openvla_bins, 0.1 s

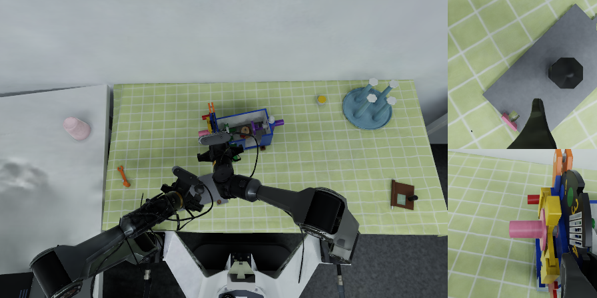R -18 -25 915, -11 -51 85, 98 -20 1, 11. L -110 147 916, 24 -1 97, 87 44 -21, 53. Camera 999, -6 -33 -94

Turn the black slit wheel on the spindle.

128 128 128 128 128 128 30 128 128 128 128 128 128 138
